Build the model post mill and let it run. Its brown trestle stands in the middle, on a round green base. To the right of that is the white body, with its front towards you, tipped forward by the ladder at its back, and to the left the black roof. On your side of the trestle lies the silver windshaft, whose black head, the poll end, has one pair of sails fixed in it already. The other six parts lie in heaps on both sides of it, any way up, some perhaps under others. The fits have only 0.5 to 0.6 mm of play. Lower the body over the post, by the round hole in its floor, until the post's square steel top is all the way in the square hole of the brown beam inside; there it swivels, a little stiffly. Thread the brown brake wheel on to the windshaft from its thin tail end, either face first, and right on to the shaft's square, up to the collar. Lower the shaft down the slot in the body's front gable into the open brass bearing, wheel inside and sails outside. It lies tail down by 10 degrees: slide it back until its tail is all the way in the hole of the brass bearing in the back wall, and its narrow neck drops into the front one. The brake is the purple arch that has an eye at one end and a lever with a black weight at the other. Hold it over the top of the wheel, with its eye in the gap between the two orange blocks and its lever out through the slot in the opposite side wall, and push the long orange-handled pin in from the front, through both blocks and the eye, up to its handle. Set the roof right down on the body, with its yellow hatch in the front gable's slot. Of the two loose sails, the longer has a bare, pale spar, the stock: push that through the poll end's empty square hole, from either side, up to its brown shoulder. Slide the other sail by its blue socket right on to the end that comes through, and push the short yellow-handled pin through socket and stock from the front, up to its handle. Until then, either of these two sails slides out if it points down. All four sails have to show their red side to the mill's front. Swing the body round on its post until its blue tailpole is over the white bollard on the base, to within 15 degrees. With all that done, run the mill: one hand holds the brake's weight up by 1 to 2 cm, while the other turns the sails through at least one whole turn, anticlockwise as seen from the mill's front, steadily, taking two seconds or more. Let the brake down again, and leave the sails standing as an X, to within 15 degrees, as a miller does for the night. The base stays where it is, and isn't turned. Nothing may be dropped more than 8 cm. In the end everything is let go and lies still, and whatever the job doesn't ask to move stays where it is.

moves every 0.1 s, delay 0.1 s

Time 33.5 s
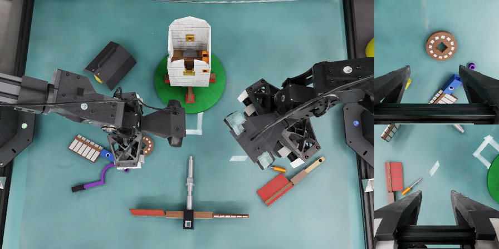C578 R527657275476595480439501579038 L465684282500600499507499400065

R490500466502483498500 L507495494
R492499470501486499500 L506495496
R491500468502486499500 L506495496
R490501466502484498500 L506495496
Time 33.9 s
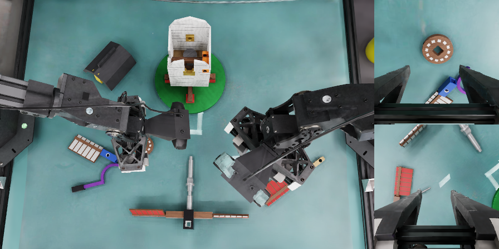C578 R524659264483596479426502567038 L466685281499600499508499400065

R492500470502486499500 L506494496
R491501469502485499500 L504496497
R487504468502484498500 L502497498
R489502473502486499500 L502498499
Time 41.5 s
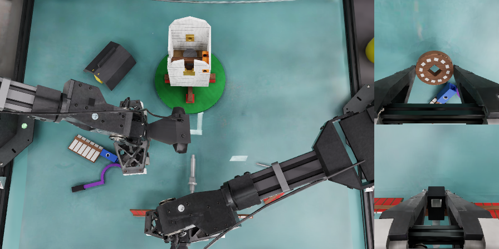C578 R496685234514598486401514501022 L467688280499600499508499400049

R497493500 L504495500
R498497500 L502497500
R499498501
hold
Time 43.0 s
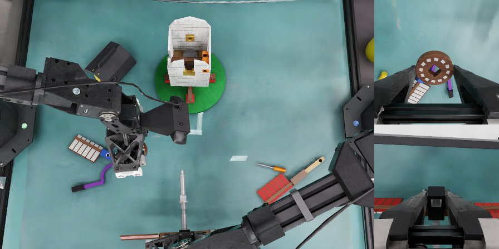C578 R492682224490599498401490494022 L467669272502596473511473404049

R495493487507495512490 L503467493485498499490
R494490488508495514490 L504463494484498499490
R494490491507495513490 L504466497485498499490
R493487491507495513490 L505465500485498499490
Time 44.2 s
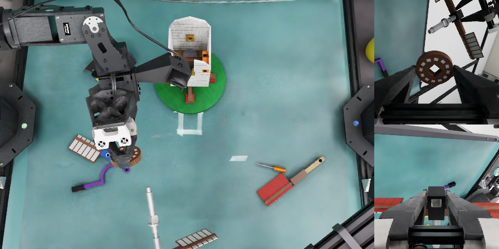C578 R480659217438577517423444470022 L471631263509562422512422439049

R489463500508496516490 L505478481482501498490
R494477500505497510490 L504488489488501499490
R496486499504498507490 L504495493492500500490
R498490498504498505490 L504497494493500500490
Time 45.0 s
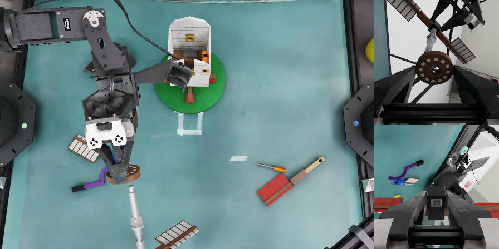C578 R476646219425563521435434462022 L472623257511546412510411455049

R500494496501498503490 L503502497496500501490
R501498496 L502503498497501501490
R502501496 L502504498
R502501496 L502505499
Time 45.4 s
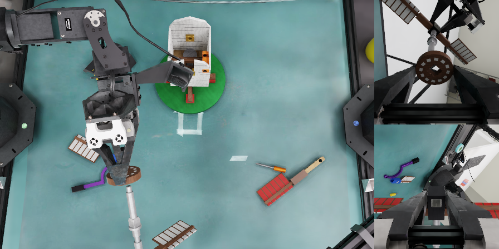C578 R475644219423561520437433462022 L472622257511544411509410457049

R501502497 L502504499
R502502496 L502503499
R502501497 L501502499
R501501498
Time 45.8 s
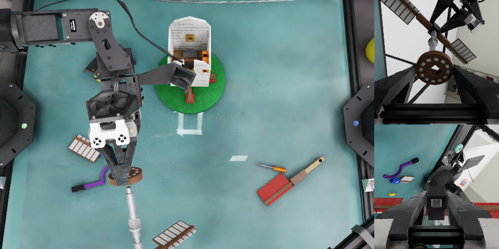C578 R476644218423560520437433460022 L473623256510542410510410458049

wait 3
L499501499
L500501499
L500502498
L500503497
L500504496
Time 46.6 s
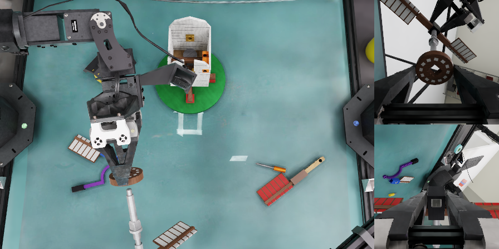C578 R476644218423560520438433460022 L473623256510542410510409459049

L500504496
L500504495
L500504495
L500503495
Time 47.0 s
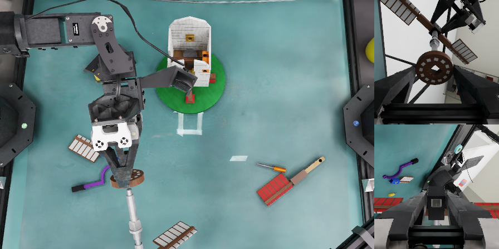C578 R476644218423560520438433460022 L473624255510542410510409459049

L500503495
L500503495
L500504495
L500504495
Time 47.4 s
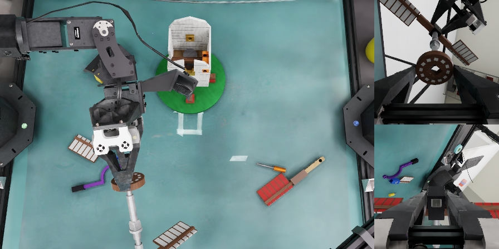C578 R476644218423560520438433460022 L473625254510542410510409459049

L500504494
L500504493
L500504493
L500505491
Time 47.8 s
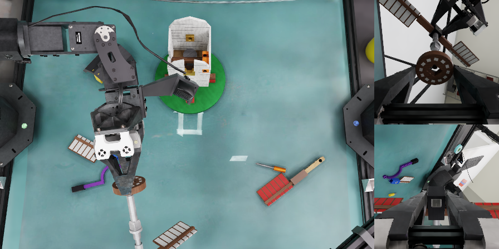C578 R476644218423560520438433460022 L474625253510542410510409459049

L500505490
L501507487
L501508484500499500490
L501509482
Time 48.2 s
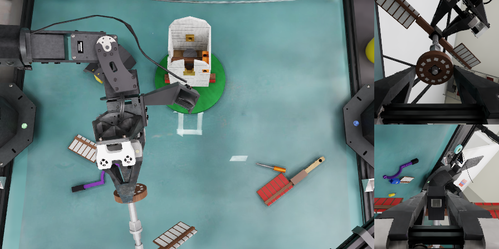C578 R476644218423560520438433460022 L474627249511542410510409459049

L501509481
L502508483
L501509484
L500506490500499500490
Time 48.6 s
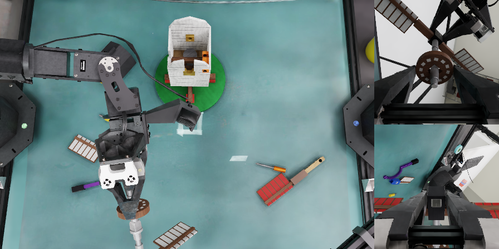C578 R476644218423560520437433460022 L475630243511542410510409459049

L500505491
L500504491
L500503493
L500503493
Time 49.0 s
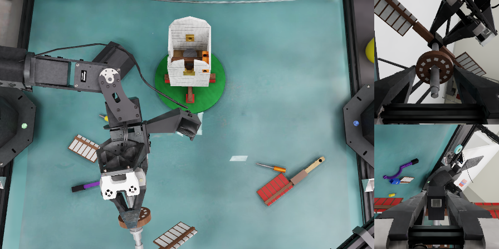C578 R476644218423560520438433460022 L475631241512542410510409459049

L500504493
L500505493
L500506492
L500506492
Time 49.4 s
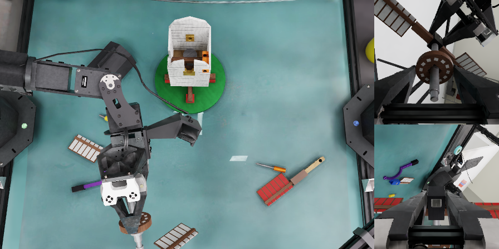C578 R476644217423560520438433460022 L475632238512542410510409459049

R499499502 L500504495
R499499502 L500503497
L500502499
R499500502 L499503499
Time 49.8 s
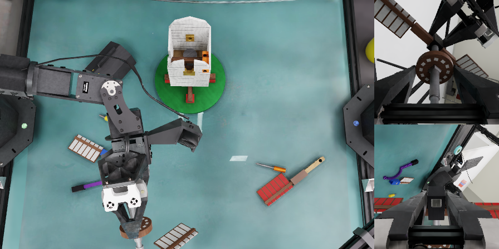C578 R476645217423560520438433460022 L476633237513542410510409459049

R499499502 L499502500
L499502500
L500502500
R499499502 L500502499
R499500502
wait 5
L499501500500501500514
L499501500500501500513
L500500500500500500510
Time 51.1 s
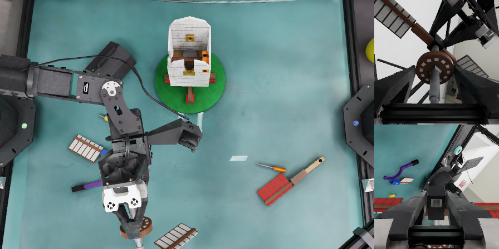C578 R476644218423560520438433460022 L476633237512542410510409459055

R501500498 L500498501
R504501494 L500497501
R504501493 L500497501
R503501493 L501497501
R503501495 L501497501
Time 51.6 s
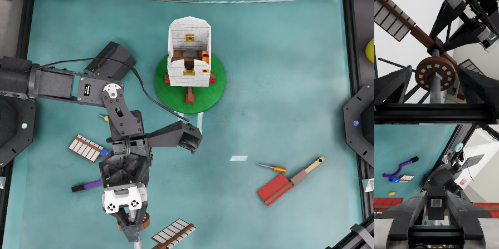C578 R475644219423560521437433460022 L475634237512542410510410459060

R502500496 L500494508
R501500497 L500490516
R500500499 L499485528
L499480537501498498500
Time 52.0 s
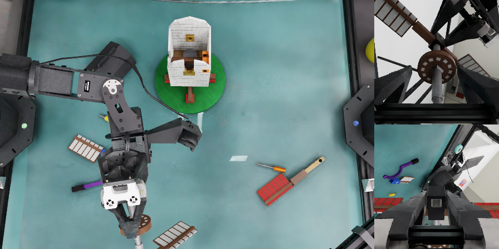C578 R476644218423560520437433460022 L474633240510542410511409459060

L500483528501499497500
L503484529504499492500
L505485533508500488500
L504487527507500490500
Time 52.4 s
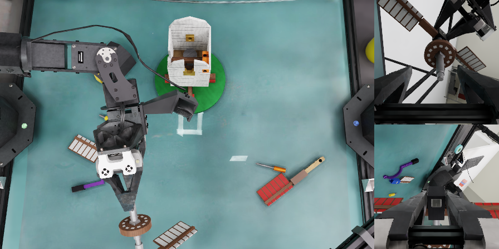C578 R476644218423560520437433460022 L474629251513545412506411456060

L506490532508500489500
L507492536510500486500
L507493533509499487500
L508496535510498488500
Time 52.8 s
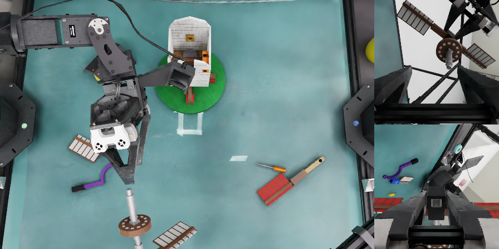C578 R476644218423560520438433460022 L476628261519551416495415447060

L507500537511499488500
L508500539510499488500
L508502542511498488500
L508503543512498487500
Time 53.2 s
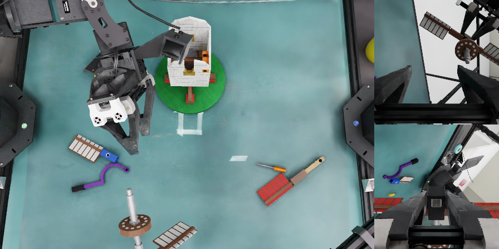C578 R476644218423560520438433460022 L478630273526557422485423438060

L508503540511498488500
R496497507498499500490 L507503541511497488500
R493494514496498500490 L507504543512498488500
R492492518495498501490 L506503539512498489500
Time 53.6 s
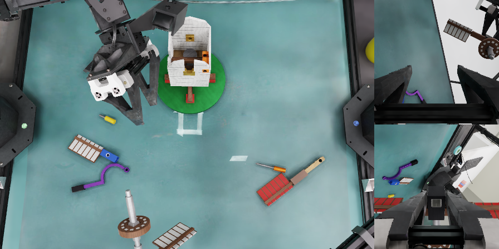C578 R476644217422561517438432460022 L480633286535562430475435429060

R488487530492498502490 L505503538512497490500
R487485537490496503490 L506504539512497490500
R487482539489496503490 L505504539512498490500
R489480541488496505490 L504505540512498490500
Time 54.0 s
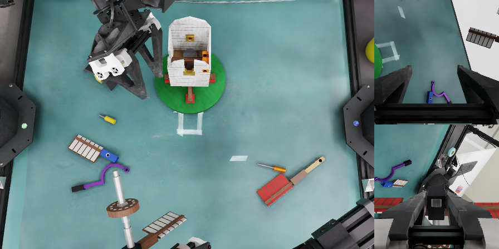C578 R471638227420559507443426464022 L481635299544566440468449420060

R492481540487496506490 L504506541513498491500
R495483537488496506490 L503507539512497492500
R498484537488497507490 L503509541512497492500
R500484538487498508490 L502510543513497492500
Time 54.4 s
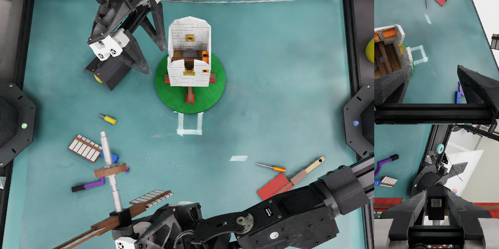C578 R469631240415552495451417472022 L483636311553569451463466413060

R501487533488498507490 L501511539512497494500
R503488534488499508490 L500511540512497495500
R506490536488500509490 L500512542513498494500
R506492532489500509490 L500511538512498495500
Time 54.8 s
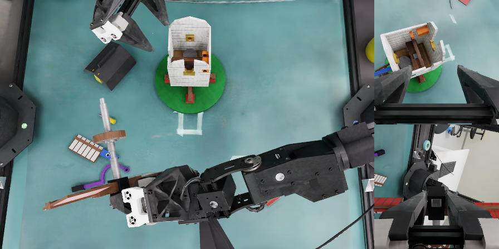C578 R469625251410541486461409483022 L483639324560570462461485409060

R509495534489501510490 L499511537511497496500
R512497537487502511490 L498511535511497496500
R510500530489502509490 L498510528508497497500
R512503533489504509490 L498507518504497499500
